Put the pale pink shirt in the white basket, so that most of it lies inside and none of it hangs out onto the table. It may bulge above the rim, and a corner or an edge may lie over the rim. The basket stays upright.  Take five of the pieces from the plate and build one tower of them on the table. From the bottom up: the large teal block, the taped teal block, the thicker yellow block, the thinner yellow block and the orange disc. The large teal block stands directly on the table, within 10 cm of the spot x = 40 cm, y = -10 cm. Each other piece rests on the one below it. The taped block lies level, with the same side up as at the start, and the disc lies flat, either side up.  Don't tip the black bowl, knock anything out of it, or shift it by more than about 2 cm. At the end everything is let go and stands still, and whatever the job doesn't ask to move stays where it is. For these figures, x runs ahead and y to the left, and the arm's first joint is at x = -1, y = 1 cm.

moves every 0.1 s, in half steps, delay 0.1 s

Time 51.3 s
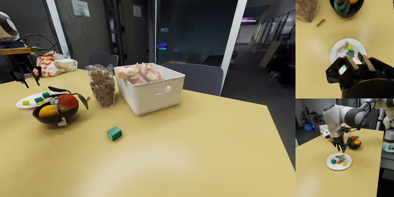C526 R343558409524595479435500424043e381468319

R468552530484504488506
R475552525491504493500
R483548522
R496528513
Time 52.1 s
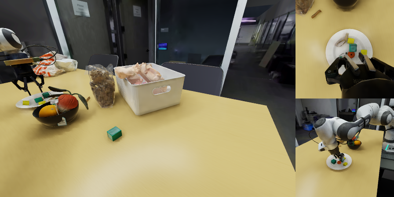C526 R336570415529592474433501426050e371497328

R511494491494500499500
R509498491494500501500e501512504
R507500495
R504502498e502508502
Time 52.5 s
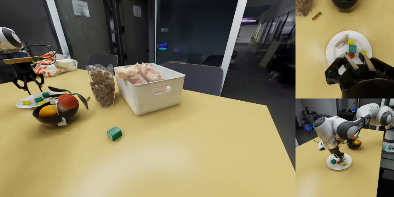C526 R337570414530591472433500426050e371497328

hold
hold
hold
R496500499
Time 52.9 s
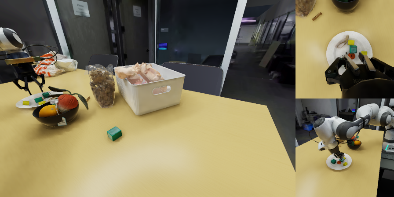C526 R338570414530591472433499426050e371498328

R496500497
R496500497
Re498504500
Re498504500
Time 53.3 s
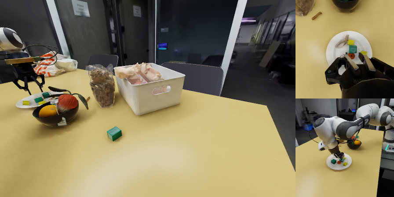C526 R337570414530591472433499426050e371497328

Re498504500
R503490492502500500500e511446491
R506482485504498501500e520408481
R511488476508496503500
R516492466512496502500
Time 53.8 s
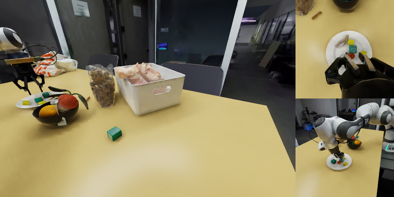C526 R337570414529592473434499425050e372494328

R517494462508498501500
R519496459
R516500468
R512500480
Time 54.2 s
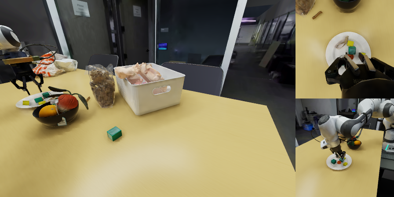C526 R338569411529593476436500423050e375482325

R507500489506504499500
R507502489
R507506489
R505512489
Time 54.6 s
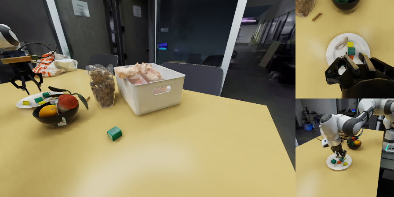C526 R339567410528594478435502424050e376477323

R503512496
R500510500
R501504504
R499500506
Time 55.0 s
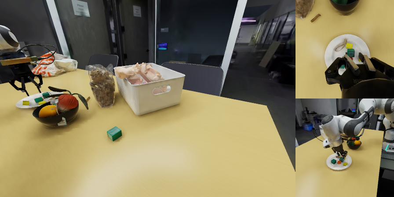C526 R339569409528593477435502424050e377475322

R499498508
R499498508
R499498508
R499498508
R499500506
R499502504
R500504502
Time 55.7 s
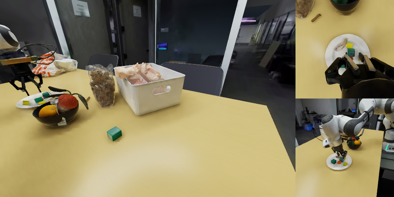C526 R339568409528593478435502424050e377475322

R500504502
R500504502
hold
hold
hold
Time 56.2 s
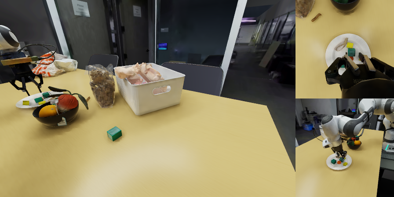C526 R339569410528593478435502424050e377476323

hold
R499498496
R499498496
R507512493497500504500
R513526490493500511500
R514534486493500511500
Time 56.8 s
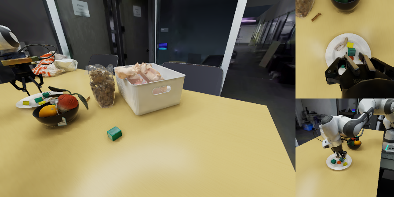C526 R339569410528593478435502424050e377476323

R512540484495500511500
R504538485497500510500
R498534484499500510500
R494526485499500510500
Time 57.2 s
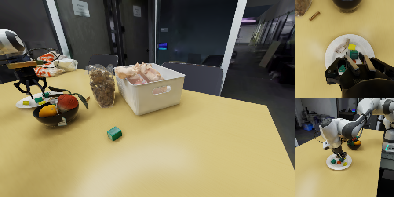C526 R343575409528593476435500424050e378477324

R494520487499500510500
R494514487499500510500
R495508489499500510500
R495506491499500508500
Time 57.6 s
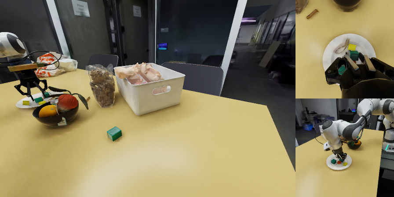C526 R343577409527593476435499424050e378477324

R495504491499500508500
R493502491499500508500
R493502491499500508500
R497502490501500508500
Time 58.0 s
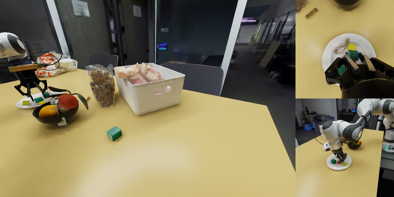C526 R342577408526594476435498424050e379476324

R501500492
R503496492
R501494494
R499494496
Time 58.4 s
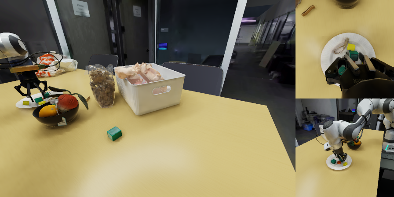C526 R342577407523594476435497424050e380475323

hold
hold
R500504502
R501504504
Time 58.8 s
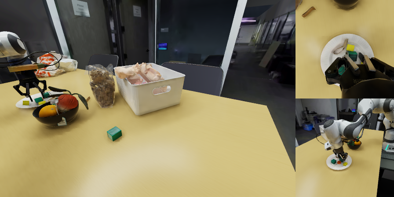C526 R342577407523594476435497424050e380474323

R501502504
R501502504
R501502504
R501502504
R499502504
R499502504
R499502504
R499502504
R499502504
R499502504
R499502504500502498460
R499502504500502498460
R500502502500502498460
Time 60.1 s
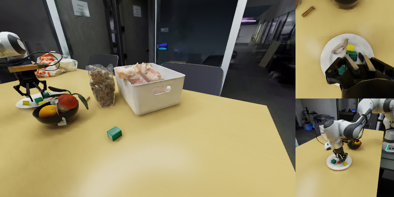C526 R342577407523594476435497424043e380474323

R500500500500500498462
R502500498498500498467
R502500498498500498467
R501500496498500498467
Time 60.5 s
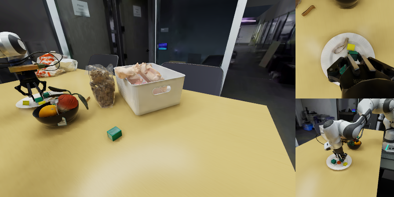C526 R342577408523594476435497424033e380474323

R501500496
R501500496
R501500496
R501500496
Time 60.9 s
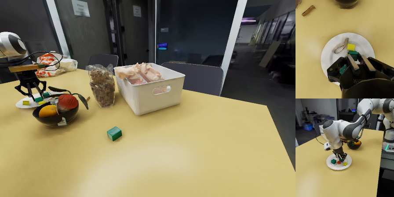C526 R342577408523594476435497424033e380475323

R501472496
R502446498
R508404497
R515370492
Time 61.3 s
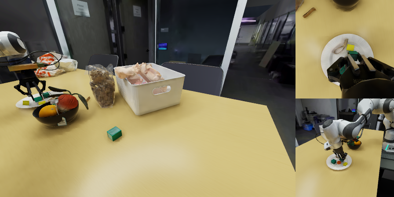C526 R342575407524594475435496424033e380474323

R541340477504500503490
R563326460505500505490
R595330440505500507490
R619340420505500509490
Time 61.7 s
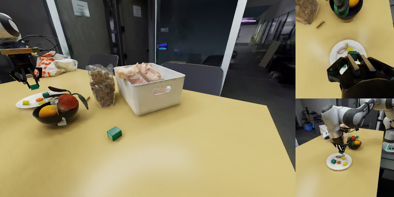C526 R346554407524594477434499425033e383465318

R645372399505498509490
R661400383507498511490
R670436374510498513490
R673462371514498514490
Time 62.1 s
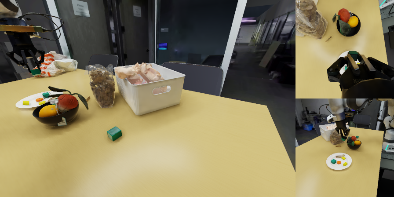C526 R369532397520596478433497426033e394446300

R675486369516498514490
R673498367518498514490
R667506368520498514490
R663506371520498516490
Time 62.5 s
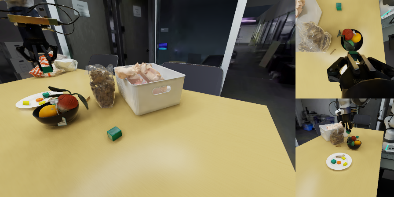C526 R396529382515597482432497427033e403435279

R660506375520498516490
R656504380522498513490
R653510384524498513490
R651516388524496513490
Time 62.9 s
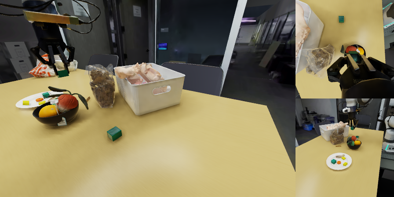C526 R420530368509598485431496428033e408432262

R650532392524496511490e499506377
R648544397523496509490e495508398
R641570406521496507490
R632592413519494506490
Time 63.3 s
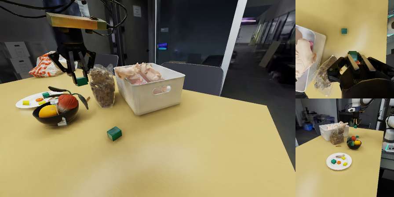C526 R447535351501600493430496429033e410432248

R616614425517494504490
R603626437516494500490
R579622454514494498490
R562612468510494497490
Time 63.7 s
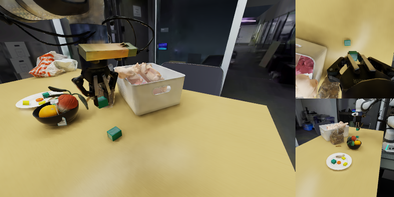C526 R463550340497600498429497429033e413432248

R538600483508494497490
R522592497508496497490
R511574505508496497490
R505558507508496497490
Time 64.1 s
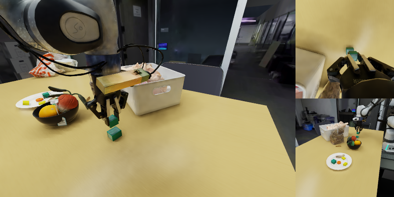C526 R469566336497600499430497429033e416432256

R501534508508496497490
R499516510510496497490
R497504510510496497490
R497498508510496497490
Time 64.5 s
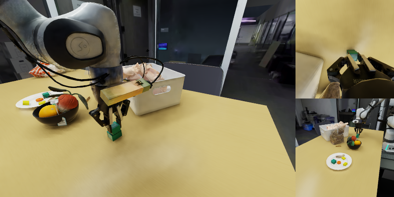C526 R470572336498600498430497429033e418432263

R497496508510496499490
R497496506510496499490
R495498505508496499490
R494496501506498499490
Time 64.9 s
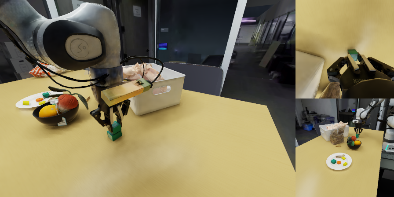C526 R470572337498600500430499428033e418432263

R492496501
R494494501
R496494501
hold
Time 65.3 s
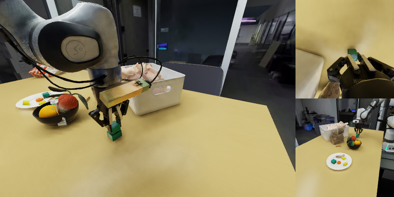C526 R469571337499600502431501428033e417432261

hold
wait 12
R502504500
R502508500
R502506500498500500520
